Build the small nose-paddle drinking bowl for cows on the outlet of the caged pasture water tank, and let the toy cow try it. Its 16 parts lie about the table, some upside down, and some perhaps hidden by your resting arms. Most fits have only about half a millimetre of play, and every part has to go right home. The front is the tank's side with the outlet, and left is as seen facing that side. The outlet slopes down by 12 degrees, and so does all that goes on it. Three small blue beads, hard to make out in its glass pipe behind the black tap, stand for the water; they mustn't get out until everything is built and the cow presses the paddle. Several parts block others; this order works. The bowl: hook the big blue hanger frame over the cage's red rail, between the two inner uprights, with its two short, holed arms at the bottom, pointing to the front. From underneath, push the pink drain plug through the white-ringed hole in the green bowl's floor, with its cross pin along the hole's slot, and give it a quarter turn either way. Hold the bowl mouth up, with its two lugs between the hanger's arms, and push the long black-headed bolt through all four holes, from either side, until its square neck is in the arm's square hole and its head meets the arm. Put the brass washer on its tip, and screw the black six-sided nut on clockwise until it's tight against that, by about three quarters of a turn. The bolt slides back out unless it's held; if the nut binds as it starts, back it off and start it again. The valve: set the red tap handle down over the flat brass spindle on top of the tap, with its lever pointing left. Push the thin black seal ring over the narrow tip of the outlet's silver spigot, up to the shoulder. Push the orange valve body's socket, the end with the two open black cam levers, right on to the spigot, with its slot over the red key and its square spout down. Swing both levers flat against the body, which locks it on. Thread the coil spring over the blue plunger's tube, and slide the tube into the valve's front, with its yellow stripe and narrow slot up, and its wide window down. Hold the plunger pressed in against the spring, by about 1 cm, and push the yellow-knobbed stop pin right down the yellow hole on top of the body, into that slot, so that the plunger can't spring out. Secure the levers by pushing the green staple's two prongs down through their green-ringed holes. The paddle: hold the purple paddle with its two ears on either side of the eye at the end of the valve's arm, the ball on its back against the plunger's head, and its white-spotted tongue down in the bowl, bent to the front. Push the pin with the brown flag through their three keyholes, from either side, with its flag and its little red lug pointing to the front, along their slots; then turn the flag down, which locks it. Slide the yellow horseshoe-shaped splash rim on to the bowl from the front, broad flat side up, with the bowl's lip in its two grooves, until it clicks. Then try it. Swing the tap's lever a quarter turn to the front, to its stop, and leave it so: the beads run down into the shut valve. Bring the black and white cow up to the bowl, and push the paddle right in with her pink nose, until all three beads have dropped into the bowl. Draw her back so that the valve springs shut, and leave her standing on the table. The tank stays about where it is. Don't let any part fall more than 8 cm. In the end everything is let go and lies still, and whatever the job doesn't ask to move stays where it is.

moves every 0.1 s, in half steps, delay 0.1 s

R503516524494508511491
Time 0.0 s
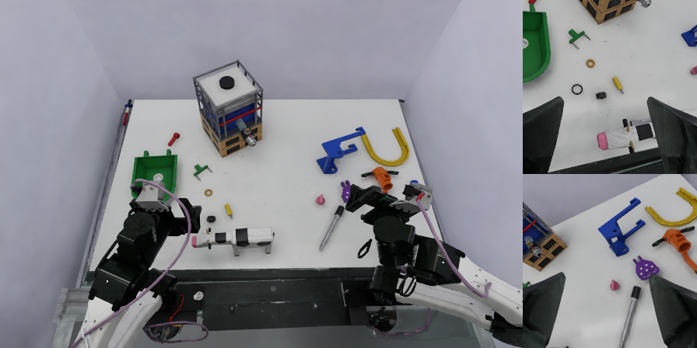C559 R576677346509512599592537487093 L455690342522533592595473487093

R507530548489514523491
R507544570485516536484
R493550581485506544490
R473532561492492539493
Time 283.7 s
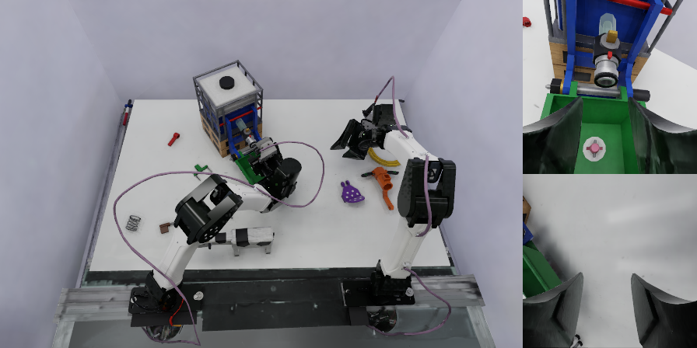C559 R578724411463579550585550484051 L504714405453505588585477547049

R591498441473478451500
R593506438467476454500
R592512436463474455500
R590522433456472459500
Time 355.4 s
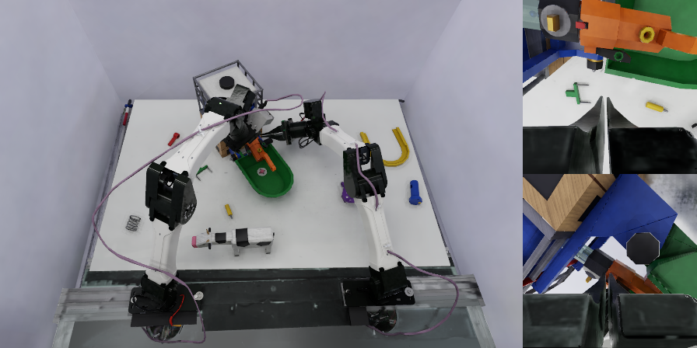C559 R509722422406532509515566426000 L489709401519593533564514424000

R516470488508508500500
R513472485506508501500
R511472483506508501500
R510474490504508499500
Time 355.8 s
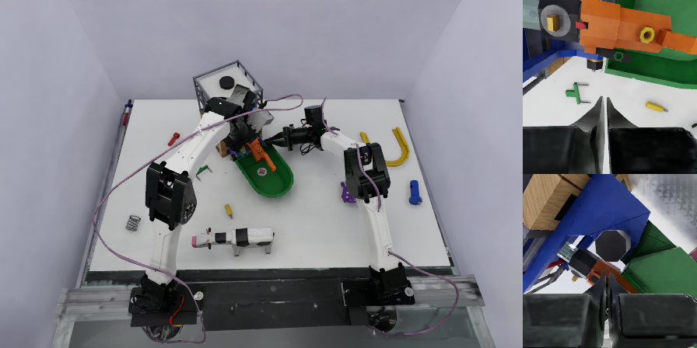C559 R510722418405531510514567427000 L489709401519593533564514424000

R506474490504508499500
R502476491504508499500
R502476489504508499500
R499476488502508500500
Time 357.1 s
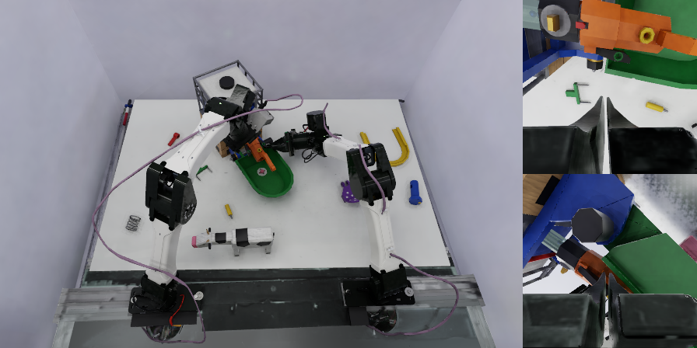C559 R511723414406531512513567427000 L489709401519593533564514424000

R497476503
R497480503
R498484500
R500486498
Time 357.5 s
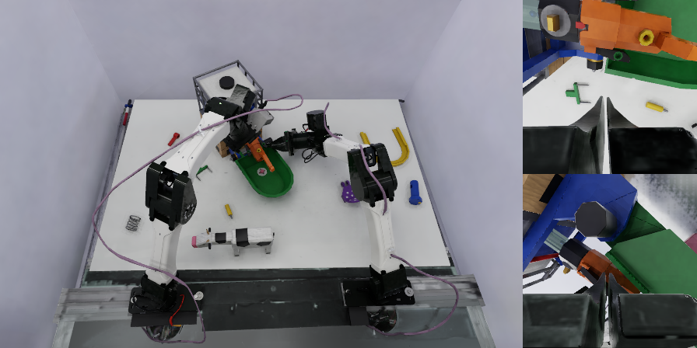C559 R511721414407533515512567427000 L489709401519593533564514424000

R500488498
R498488498
R498488498
R498488498
R498488498
R500488498
R500490498
R498490498
R498490498
R500490498
R500490498
R498490498
R498490498
R500492498
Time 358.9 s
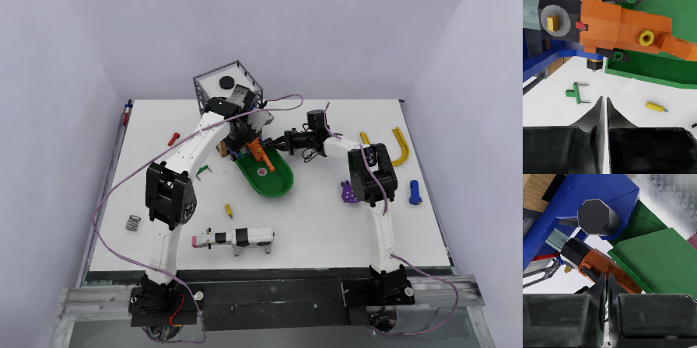C559 R511721414407533515512567427000 L489709401519593533564514424000

R500494498
R500494498
R500494498
R498494498
R498494498
R500494498
R500494500
R498494500
R500496500
R498496500
hold
R500496500
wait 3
R510496506
R519496512
R526494517
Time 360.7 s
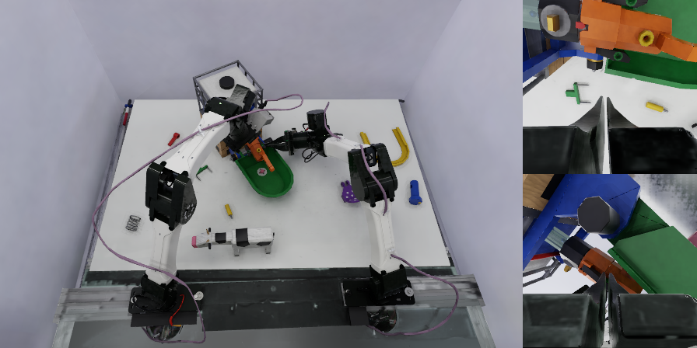C559 R511721414406532514512568427000 L489709401519593533564514424000

R535492521
R540492522
R544520521492506493500
R546560523483514487500
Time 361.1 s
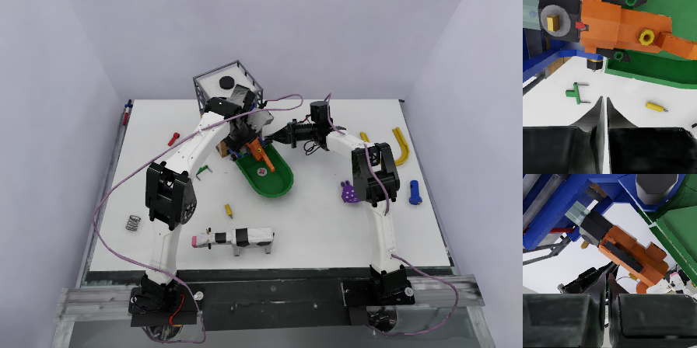C559 R512708415403523509512576436000 L489709401519593533564514424000

R548582524476518483500
R546586523475518481500
R543586519475518481500
R545582519477518480500
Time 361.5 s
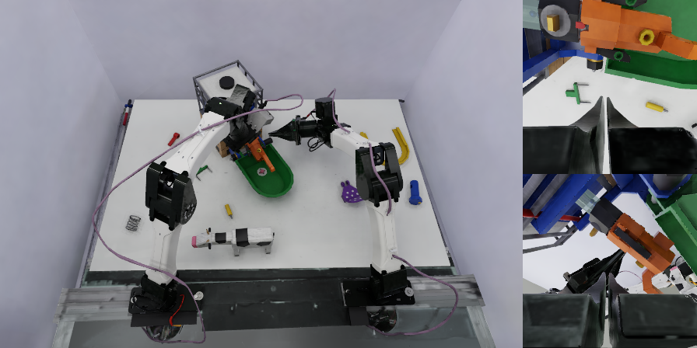C559 R515707415403522509511576436000 L489709401519593533564514424000

R545578519477518480500
R545578519477520480500
R539578518477520480500
R533582517478518482500
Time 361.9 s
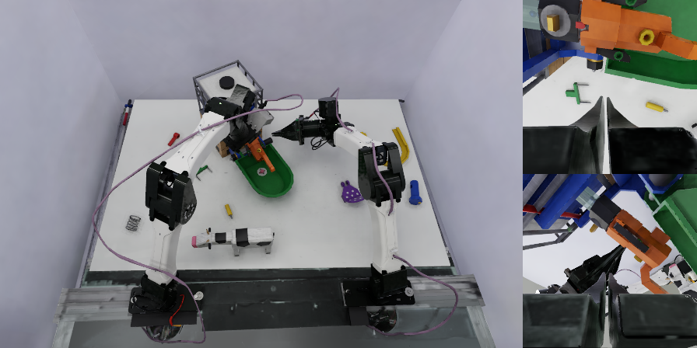C559 R518706415403522509511576436000 L489709401519593533564514424000

R528588516475518481500
R526592517475518481500
R527594519475520481500
R527594519475520481500
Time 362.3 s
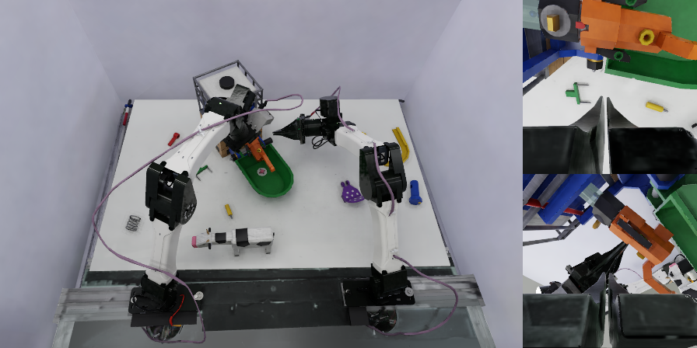C559 R518705415403522509511577437000 L489709401519593533564514424000

R525590519475518481500
R518582516478518482500
R509570514482514485500
R502560510487510489500
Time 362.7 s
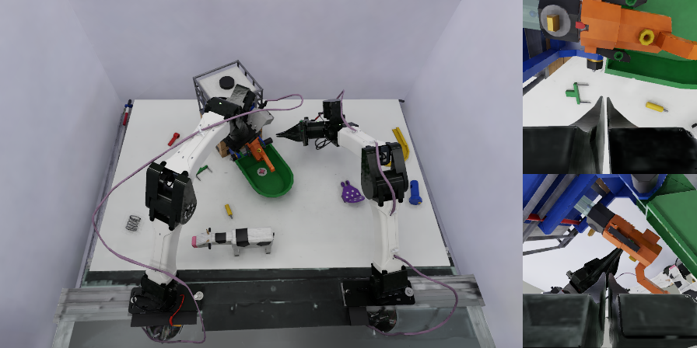C559 R522711416405527513511572431000 L489709401519593533564514424000

R500544508492506492500
R497522505497504495500
hold
R496490501
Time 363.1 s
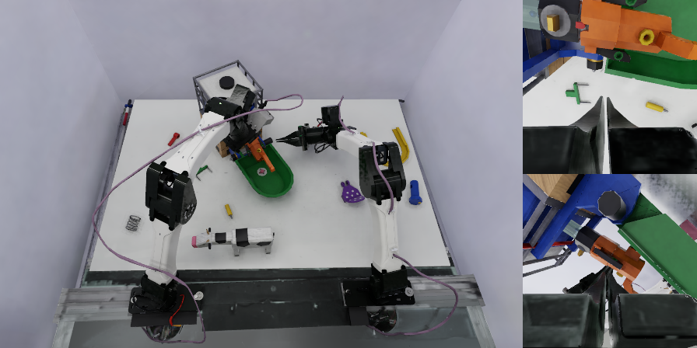C559 R522718417406532514512567427000 L489709401519593533564514424000

R496488499
R496488499
R495488497
R498488498
R498488498
R498488498
R498488498
R500488500
R528488488510502498514
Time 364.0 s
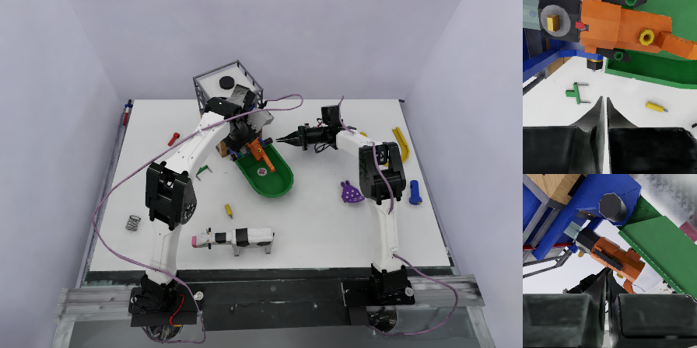C559 R522718417406532515512568427000 L489709401519593533564514424000

R556490475517504492508
R576488465522508489507
R594478471533510484500
R599476476539512481505
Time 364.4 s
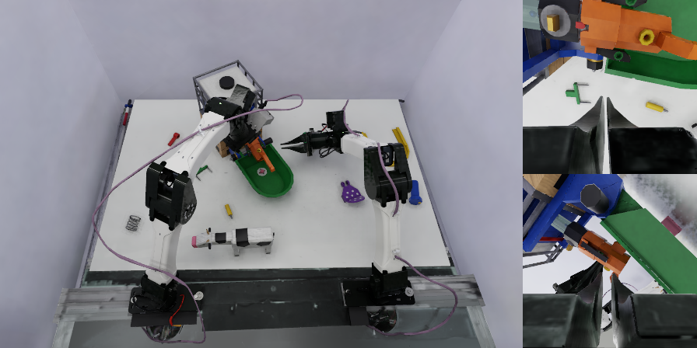C559 R530719411408534518513571431006 L489709401519593533564514424000

R582484480536510480506
R578498474536510478510
R579506470537510473506
R565510477530508477500
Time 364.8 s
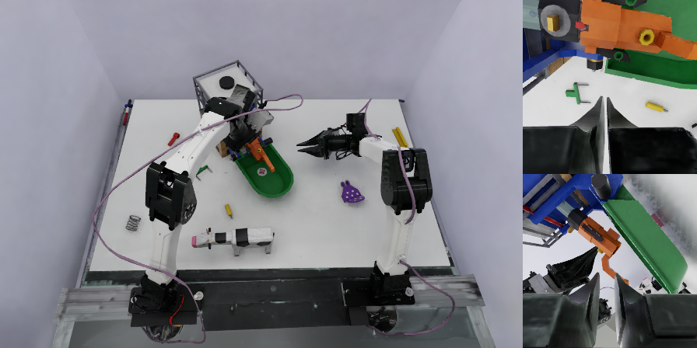C559 R542717406412538528517580443017 L489709401519593533564514424000

R572504482535510474505
R578502481539508471505
R587508468542510466508
R594504471545510463505
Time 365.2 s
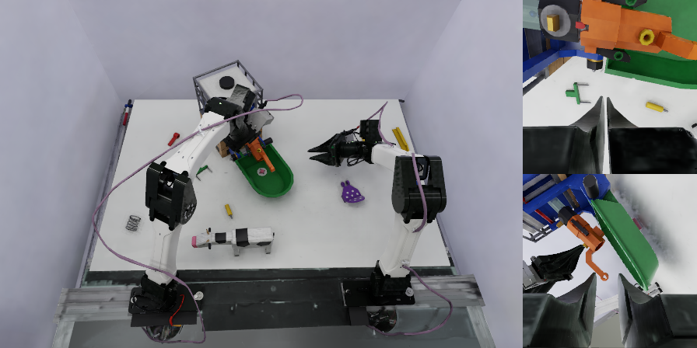C559 R552717402417542537524586455022 L489709401519593533564514424000

R592506473545510461508
R590508474544508459505
R589512474544508457508
R589514474541508456505
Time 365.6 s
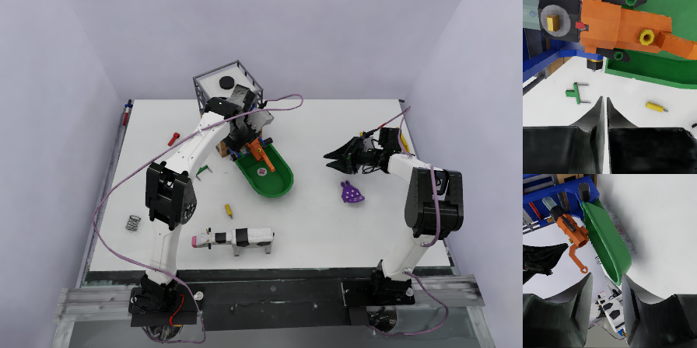C559 R565717396426546550536589471031 L489709401519593533564514424000

R589512474541510454508
R589512476541510452505
R591512476538510451507
R593514477536510449500
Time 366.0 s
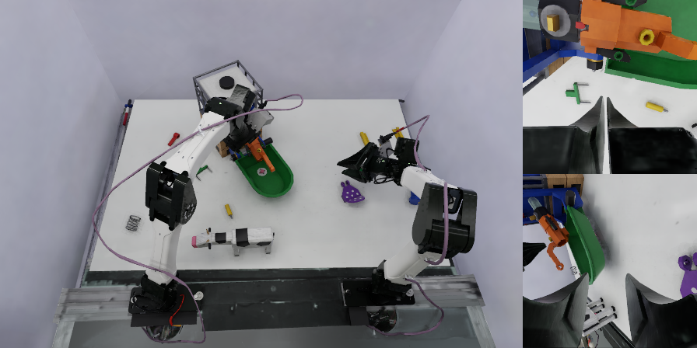C559 R577718390438549561552584485040 L489709401519593533564514424000

R595516475531510448508
R594518473530512448505
R596520471527512447508
R596520471525514445505
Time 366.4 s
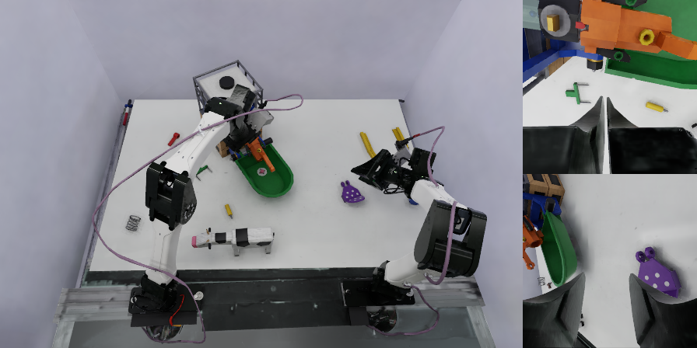C559 R589720384452551572568573494048 L489709401519593533564514424000

R600522470522514444508
R600522470520514444505
R604522469516516443500
R604524469514516444500
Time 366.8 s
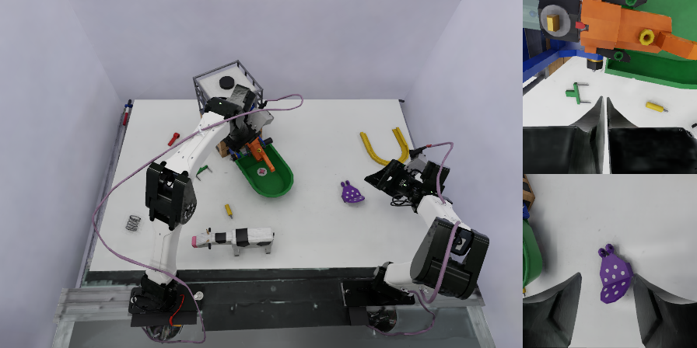C559 R602722378470552580583555495056 L489709401519593533564514424000

R577516479509512457500
R579518478507512457500
R585518475505514456500
R575518477504514462500
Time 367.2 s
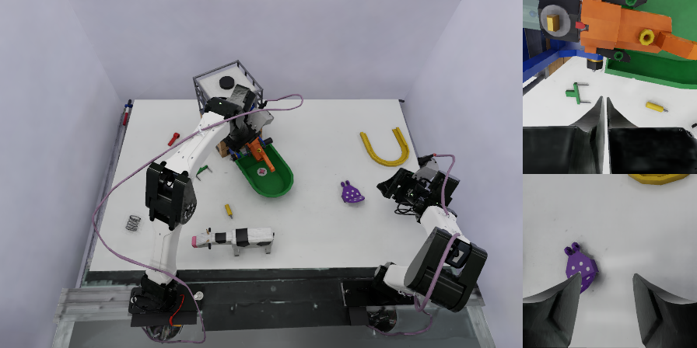C559 R612725374484553583592538493056 L489709401519593533564514424000

R580518474502514461500
R585518475501514457500
R579518476500514461500
R581522476496514464500
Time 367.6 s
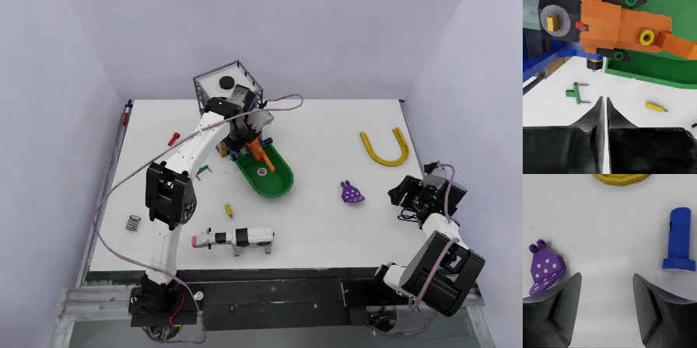C559 R622728370498554584597523487056 L489709401519593533564514424000

R577520479497512466500
R578520481495512468500
R567526481494512473500
R548524485493510479500
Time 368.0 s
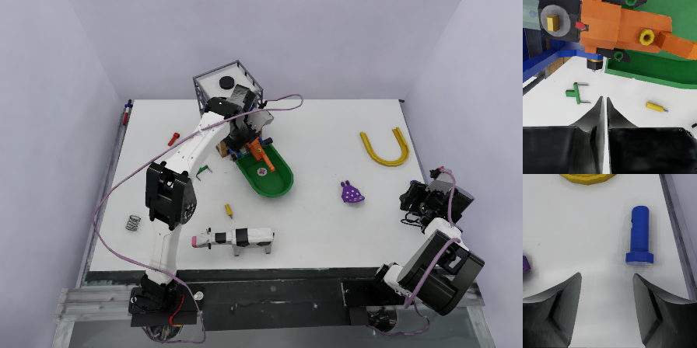C559 R631729367509554584598509483056 L489709401519593533564514424000

R539528491495508485500
R532528497495506489500
R531530501496508493500
R529528500496508493500
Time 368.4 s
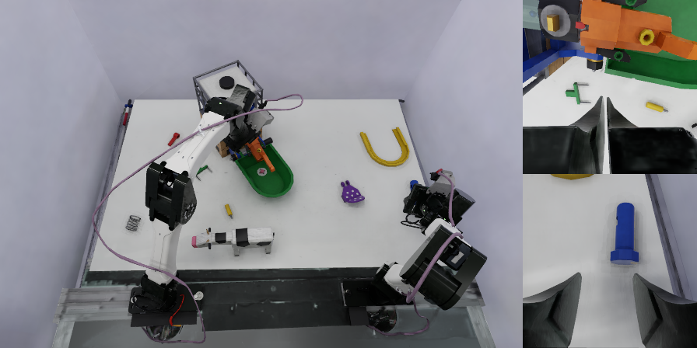C559 R634733367512555583598504483056 L489709401519593533564514424000

R527524500496508493500
R527524500496506493500
R527526500497506495500
R522522499497506497500
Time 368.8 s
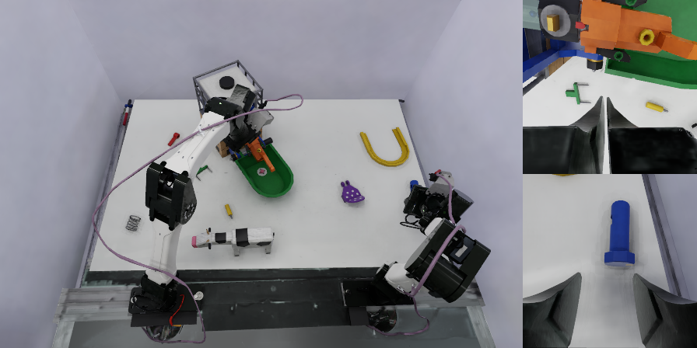C559 R635735368514555583598502482056 L489709401519593533564514424000

R520516498497506497500
R518510496497506497500
R515510495497506497500
R515512495498506498500
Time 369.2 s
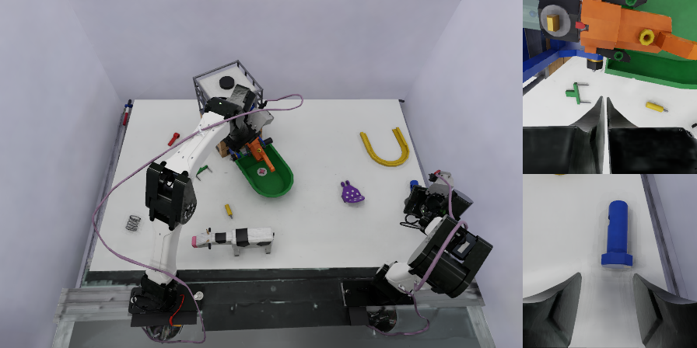C559 R636736368514554583598501482056 L489709401519593533564514424000

R515512495498506498500
R513512493498506498500
R507508494
R503502497
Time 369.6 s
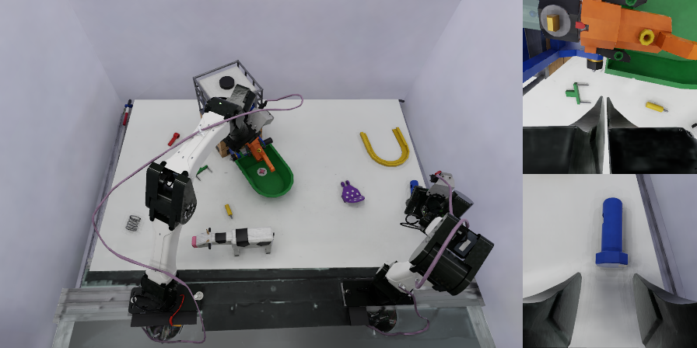C559 R638737367517555582598500480056 L489709401519593533564514424000

hold
hold
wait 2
R503510512498500500500
R505518521496500501500
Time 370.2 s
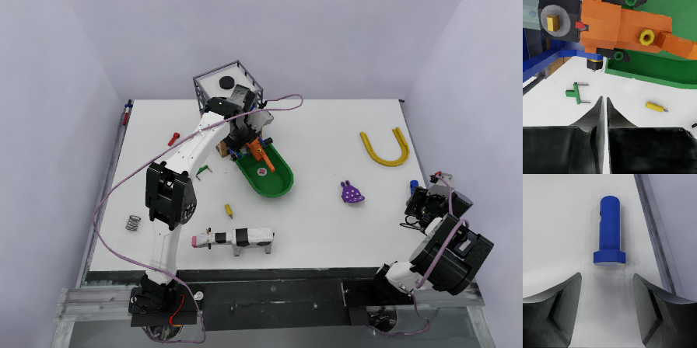C559 R638737367518555581598500479056 L489709401519593533564514424000

R506520527
R509510533
R513492540503498497500
R515484542507498494500
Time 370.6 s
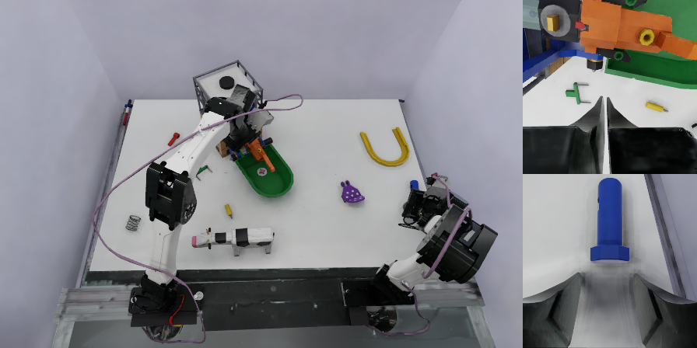C559 R639743368517559579598501479056 L489709401519593533564514424000

R512486534505500497500
R507488533
R505492534
R505496534
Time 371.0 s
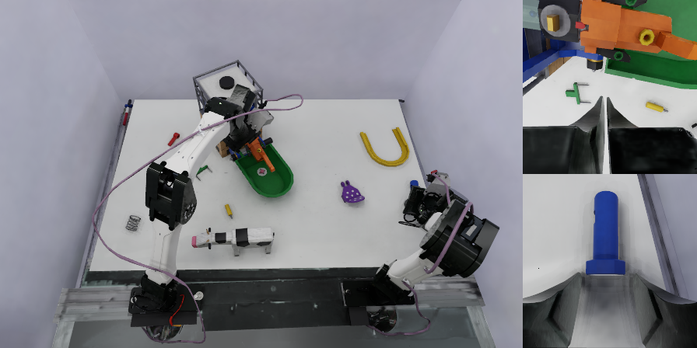C559 R640743371518558579598499479056 L489709401519593533564514424000

R502496528
R500496520
R497498515
R495498513
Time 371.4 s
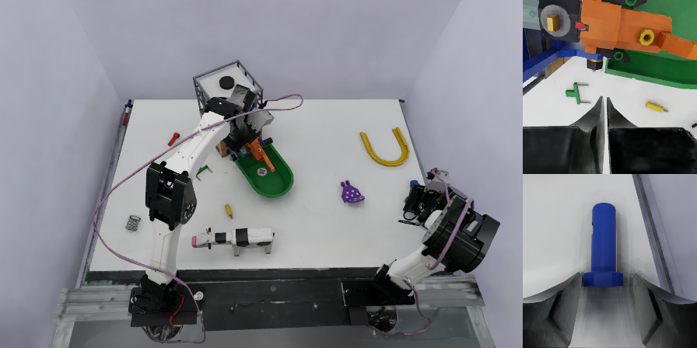C559 R641743373519557580598498478056 L489709401519593533564514424000

R495498513
R495498513
R496498511
R497498507
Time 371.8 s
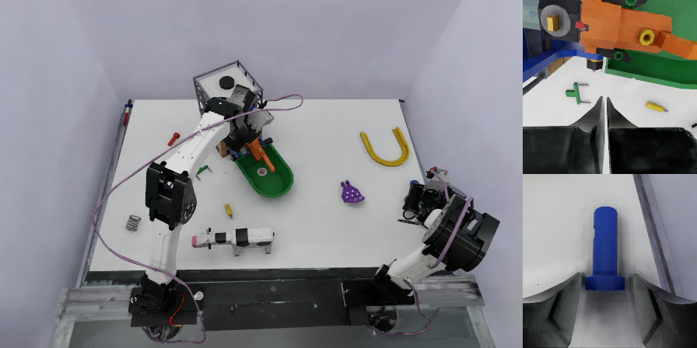C559 R641743374518557580598499479056 L489709401519593533564514424000

hold
hold
R500498500500498502460
R500496500500498500460
